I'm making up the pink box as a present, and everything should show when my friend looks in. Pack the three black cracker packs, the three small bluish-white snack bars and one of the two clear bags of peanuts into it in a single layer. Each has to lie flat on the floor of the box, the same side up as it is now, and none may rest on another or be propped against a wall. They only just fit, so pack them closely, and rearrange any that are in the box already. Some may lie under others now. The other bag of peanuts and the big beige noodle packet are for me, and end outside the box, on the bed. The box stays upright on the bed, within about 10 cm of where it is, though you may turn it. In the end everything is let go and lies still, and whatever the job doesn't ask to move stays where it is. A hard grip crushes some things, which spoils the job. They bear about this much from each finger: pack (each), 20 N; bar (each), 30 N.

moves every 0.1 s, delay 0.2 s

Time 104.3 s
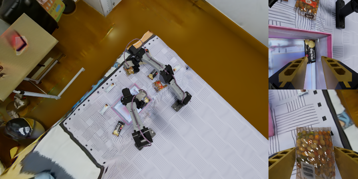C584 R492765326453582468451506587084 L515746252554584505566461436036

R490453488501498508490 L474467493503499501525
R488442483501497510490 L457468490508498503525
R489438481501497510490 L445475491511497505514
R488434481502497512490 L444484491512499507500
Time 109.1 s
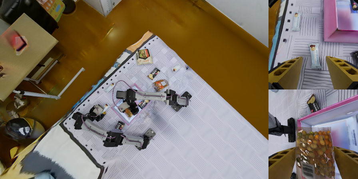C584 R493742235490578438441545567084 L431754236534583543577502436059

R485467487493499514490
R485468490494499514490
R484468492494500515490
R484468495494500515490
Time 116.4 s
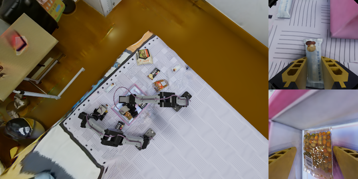C584 R489766227481573435436541565093 L432772235533583544578501438029

R505501496500500500489
R503500496
R501498497
R501498497
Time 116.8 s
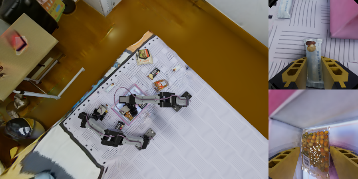C584 R490767227483573434436542564075 L432772235533583544578501438029

R501498497
R501498498
R501498497
R501498498
R500498498
R500498498
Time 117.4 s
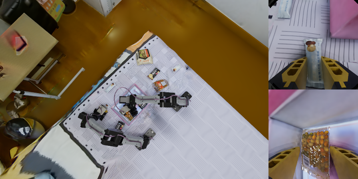C584 R491767227482573434436542565075 L432772235533583544578501438029

R500498498
R500498498
R500498500
R500498501
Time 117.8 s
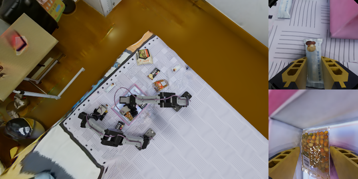C584 R491767226482573434436542564075 L432772235533583544578501438029

R500498502
R500498502
R500498502
R500498502
R500498502
R500498502
R500498502
R500498501
R500498501
R500498501
R499498501
R499499501
hold
R499498501
R499499501
hold
R498495501 L500498500
R497491500 L500496500
R496483500 L500488499
R494475501 L501481499
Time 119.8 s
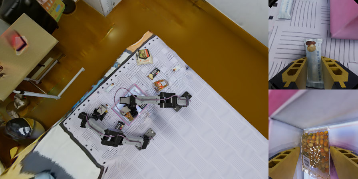C584 R491766226482574435436542565075 L432772235533583545579502438029

R492465501 L502473499
R492459502499500503500 L503466499
R492447502499500503500 L504458498
R492439502 L504451498
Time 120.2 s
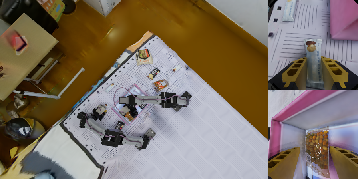C584 R491759226483574435437543565075 L431767235533583545579502438029

R497433508500503503485 L505443498500500501500
R503432515500507502485 L506438497501500502500
R514451526501513501492 L509439497502499503500
R518469534502519501500 L511440497503498505500
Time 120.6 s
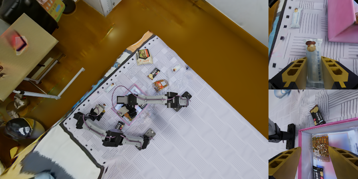C584 R490739227480573435437541566061 L430756236532583545579503438029

R514489530503517501500 L511452497503497504500
R510501532504519502500 L514460498501493501500
R504507535505520504500 L517467499498488496500
R502509530505517504500 L516476499497488495500
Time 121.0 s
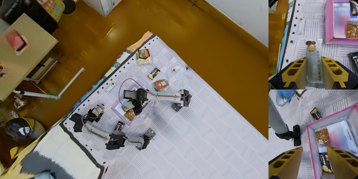C584 R499729236471574440449541576061 L431742236527583548579509440028

R500503535506519507500 L518480501498486495500
R500500537506521508500 L520483502498484496500
R500501532505518507500 L516485503499486498500
R501500537506520507500 L512484507501485502500
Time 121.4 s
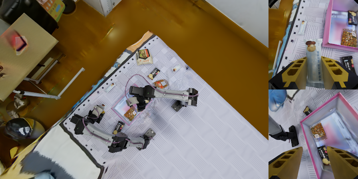C584 R506731244462577448465540585061 L437738234528583548587499450028

R501501539507521507500 L511487509502483504500
R501503534506518505500 L510490507501486504500
R502501537507519505500 L508489509502485505500
R503500539507520505500 L506490509502483506500
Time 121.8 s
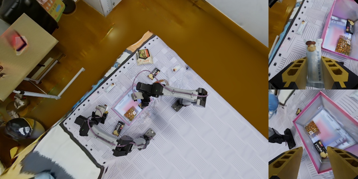C584 R513732253452578460482536592061 L443737233523584550593496464028

R503503535506518504500 L507494507502485505500
R505501538507520504500 L506492508502484506500
R506501541508521505500 L504492508502483507500
R504502536507518504500 L504494506501485506500
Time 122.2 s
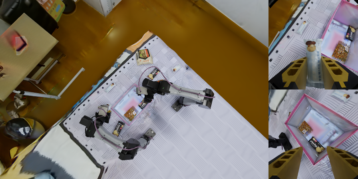C584 R518731262446579472498532595061 L447736234516583553597496477028

R506501540507519504500 L504493506500484507500
R506500542507521504500 L503494506500482507500
R505502537507518503500 L503495504499484507500
R509501538507520502500 L503494504500483507500
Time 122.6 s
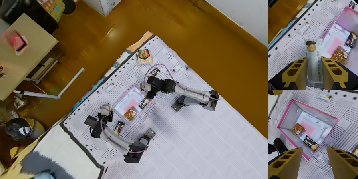C584 R524732271442580486516529594061 L452736235509583555599496491028

R511501540508521502500 L502494504500481508500
R509502535507518502500 L501495503500484507500
R513503537508520502500 L502494504500483507500
R515504538508521502500 L501494505501481508500
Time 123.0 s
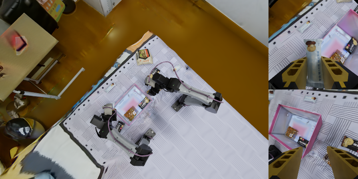C584 R531733279442581500535525590061 L458737235502585553600495504028

R512504534507518502500 L500496503500483507500
R515503536508520501500 L501494503501482508500
R518504536508521501500 L499492504501480508500
R516504532507518501500 L500494503501482508500
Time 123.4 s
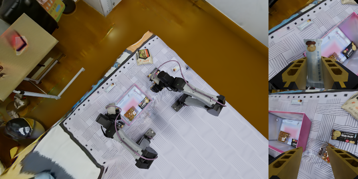C584 R538735285444582512550522584061 L462737235495585552598495518028

R519504533507520501500 L500493503501481508500
R521504534508521500500 L499493503502479508500
R518505531507518500500 L498494502502482508500
R522505533508520500500 L499492503502481508500
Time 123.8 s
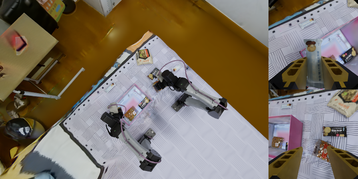C584 R546737291449583524565519573061 L467737236487586549595496532028

R524505535508521499500 L499491503502479509500
R521504532507519499500 L499492503502481508500
R522504533507520499500 L500492502503480508500
R525505534507521499500 L499492501503478508500
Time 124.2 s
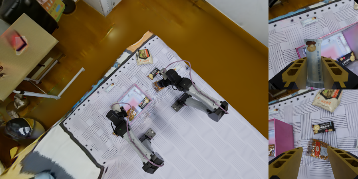C584 R556740297458583535579515560061 L472738236481587545590498544028

R523505531507519499500 L498492501503481508500
R525504533508520498500 L499491502503480508500
R526504535508521498500 L498491501504478509500
R523503533508518498500 L498492501503481509500
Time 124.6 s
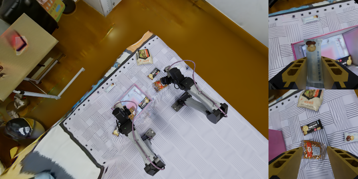C584 R564742302467584543588512545060 L476738237474588540583498556028

R526503534508519498500 L496492500504483508500
R528504535507521497500 L492491499504484508500
R525503532507519497500 L492491499504487508500
R527505533506520496500 L492491499504490508500
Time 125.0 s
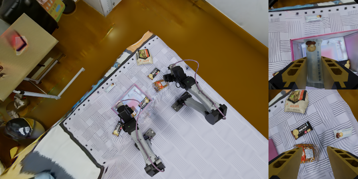C584 R573744308478584550596508528060 L479738237469588536575500566028

R531507535506521496500 L492491499503492508500
R528507532506519496500 L491492499503494508500
R529507532506519496500 L492492500503495508500
R527506532506518496500 L492492499503496507500
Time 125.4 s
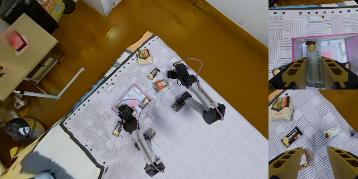C584 R582747314492585553600505508060 L479738237466588535572500569028

R528506533505518496500 L492492500503496507500
R526504531505517496500 L492492501503497507500
R521501529506514496500 L493493502503498505500
R517497528507512497500 L495496502502499503500
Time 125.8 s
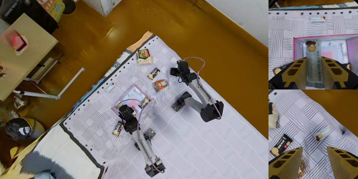C584 R590750319503586551600501492060 L478737237463586534570502571028

R514495527508510497500 L497498501
R512494527508509497500
R510493526508508497500
R510493526508508497500
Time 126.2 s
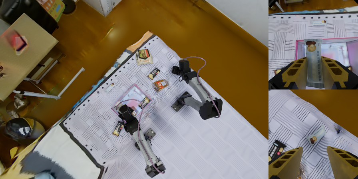C584 R594752321509586551599499484060 L477736237460584536569503572028

R510493526507508497500
R511493526507508497500
R509493524507507498500
R507493522507505498500
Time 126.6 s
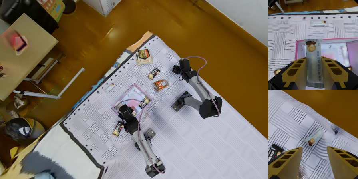C584 R596752323512586550598498479060 L477736237460584536569503572028

R505493520507504498500
R503493520507503498500
R503493520507503498500
R503493520507503498500
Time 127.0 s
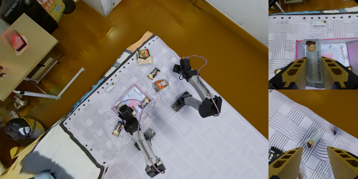C584 R597752323513585550597498477060 L477736237460584536569503572028

R503493517506503498500
R502494513505502499500
R501496507504501499500
R500499503
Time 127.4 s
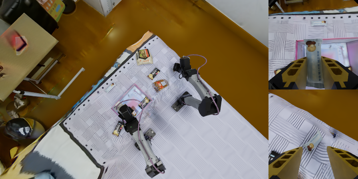C584 R598751327516583554597498475060 L477736238460584536569503572028

hold
R500502498
R500503497
R499503497
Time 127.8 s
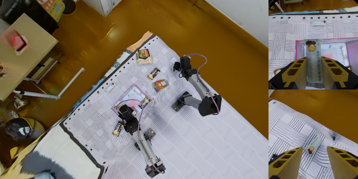C584 R598750329517581556596498474060 L477736238460584536570502572028

R500503497
R500503497
R500503497
R499503497
R500503497
R500502498
R500501498
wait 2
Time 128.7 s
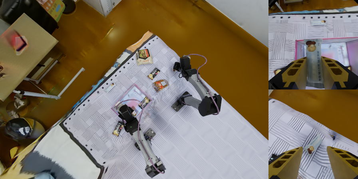C584 R598750328517581556596498474060 L477736237460584536570502572028

R500501499499504500500 L500504500
R500503499499509501500 L499509500
R501504499499516500500 L498520500
R501504501500522500500 L496528501501499501500
R502501503501524500500 L493535503502499502500
R504497505503526500500 L490539505503499502500
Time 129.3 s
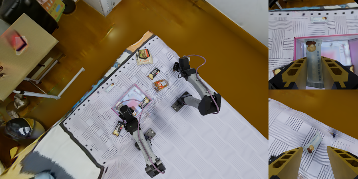C584 R598754327522583551593497464060 L478742236461586534570503571028

R505495504503522499500 L488532507504499503500
R505497503503524499500 L488531508504499503500
R504499502502525499500 L488530510505499504500
R504501502502528498500 L488529510505499503500
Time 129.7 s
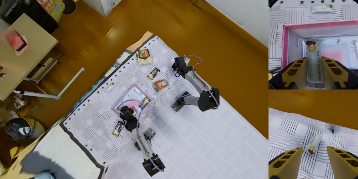C584 R598755327532584545584497446060 L478755234462587532569504572028

R504502501502529498500 L489526509504499503500
R505504500502529498500 L489520511505499503500
R506505499502529498500 L490518512505499503500
R506511497502526497500 L491516510504499503500
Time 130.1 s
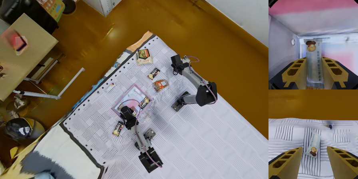C584 R597757328542584535567498426060 L477765234461586532569504572028

R505516496502522497500 L492514508504499502500
R504520496502515497500 L493508506503499502500
R503519498502509497500 L495506503
R503515500502505497500 L496504502
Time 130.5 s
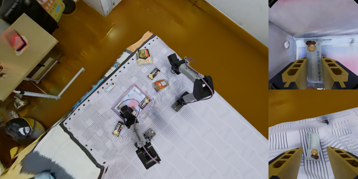C584 R598763328548584525550497413060 L476769236460585535569503572028

R503514500501502497500 L496504501
R503513501501501497500 L497504501
R503512500501501497500 L497504501
R503511500500501496500 L498504500
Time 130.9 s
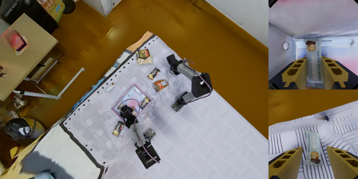C584 R598767328549584525547499412060 L475770236459584535569503572028

R503508500500501496500 L498502500
R503508500500500496500
R503508499500500497500
R504509499500500496500
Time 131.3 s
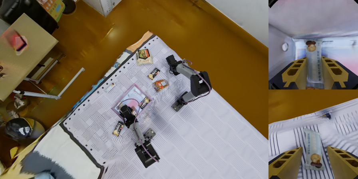C584 R598770328549584525546499411060 L475770237459584535568503573028

R504507499499500496500
R504505499499500496500
R504502498499500496500
R504502498499500496500
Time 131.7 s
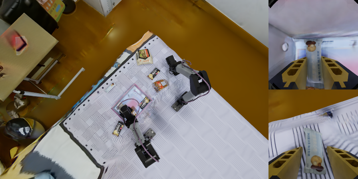C584 R598772328549583525546500411060 L475770237459584535568503573028

R504502498499500496500
R504502497499500496500
R503502497499500497500
R502502497
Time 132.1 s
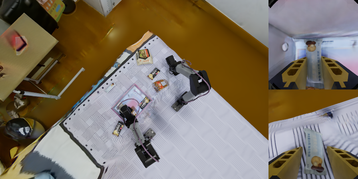C584 R598772329550583526546500411060 L475770237459584535568503573028

R502502497
R501502497
R501502497
R500501498
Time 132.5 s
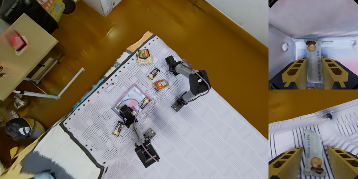C584 R598772328552582526546499411060 L475770237459584535568503573028

R500501498
R500501498
R500501498
R500501498
R500501498
R500501498
R499501498
R500501498
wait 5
R499500499 L500500500500500500514
R499499499 L500500500500500500510
R499499499499500500466 L500500500500500500505
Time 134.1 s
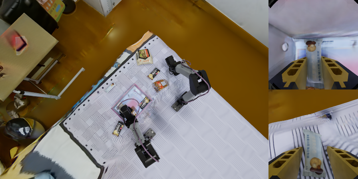C584 R599772328552581526546499411060 L475770237459584535568503573033

R500499499499500500466
R499500500499500501481
hold
hold
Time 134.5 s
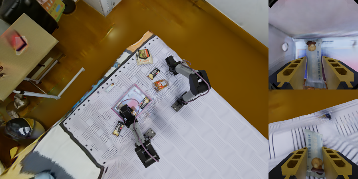C584 R599772328552582525546498411030 L475770237459584535568503573039

hold
R499499500500499501507 L499497501
R499499501 L497493503
R498499501 L498485504
R499499501 L498477505
R499495501 L499468504
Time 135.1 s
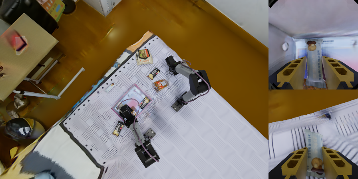C584 R599772328552582525546498411029 L474770237459585534568503573039

R499491501 L501460503
R498479500 L502449503
R497468500500499500500 L504442501
R490463498502495500500 L505443499
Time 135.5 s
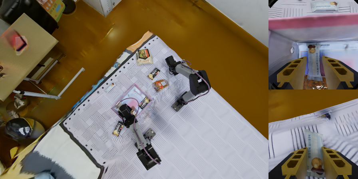C584 R599772327551583523546496411029 L473760239459584535568503573039

R483460500506492499500 L507447496
R480463498507490499500 L508457494497501498500
R475467494507488499500 L504464492497505498516
R472469491507486499500 L498466492497510499516
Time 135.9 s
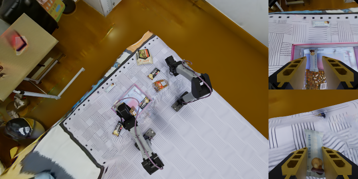C584 R594765322549584523552493415029 L472742240457583537568503573039

R471471491507486499500 L496469493498513499509
R471473489507486499500 L490475494499517500500
R471474487507486499500 L489482497499521500500
R472474489507487500500 L490489499499522500500
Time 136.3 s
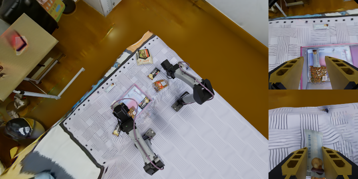C584 R585759316544584531566493425029 L468733238459584537572505569054

R470473489508487501500 L489494501500524500500
R469471489508487502500 L488497503500526501500
R468471491509487503500 L488497504501525501500
R466469491509487504500 L487495505502526502500
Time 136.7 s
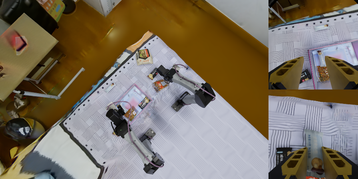C584 R576755308539584537578491438029 L461732235465585540582507556054

R465469490509487504500 L487494506503527502500
R466470491508487504500 L488493506503526502500
R465470490508487504500 L487494505503526501500
R464470489508487504500 L488494505503527501500
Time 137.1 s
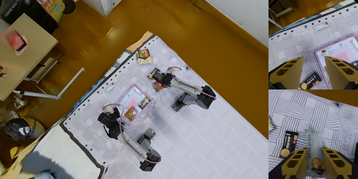C584 R565750301531584544588492453029 L452732233472585545591509540054

R465470489508487505500 L489495504503526501500
R464471488507487505500 L490496504503526501500
R464472488507487504500 L491496504504527501500
R465474488507487504500 L491495504504525500500
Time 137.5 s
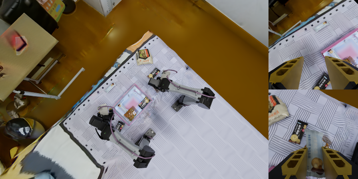C584 R556744295522585549595493468029 L444732233480585549597511521054

R463476487506486504500 L491496503504525500500
R463476487506485503500 L491496502504525500500
R463476488506486503500 L493496503504524499500
R460478486506485504500 L493497502505525499500
